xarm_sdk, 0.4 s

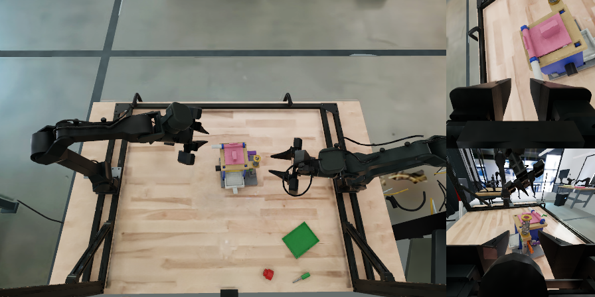R 26 -149 187, 20 95 -25, 98 -21 0, 49. L 114 79 214, 26 -68 -69, -86 15 -48, 23. Camera -302 28 1027, 42 -1 -91, 0 -100 1
right.set_servo_cartesian([26.0, -149.2, 186.9, 179.0, -75.3, 79.0])
right.set_gripper_position(526)
left.set_servo_cartesian([114.2, 78.8, 213.7, -145.2, -33.2, -120.9])
left.set_gripper_position(244)

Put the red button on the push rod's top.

right.set_servo_cartesian([22.0, -146.0, 186.9, 182.8, -74.0, 75.3])
right.set_gripper_position(531)
left.set_servo_cartesian([114.1, 78.9, 213.5, -145.2, -33.1, -120.9])
left.set_gripper_position(250)
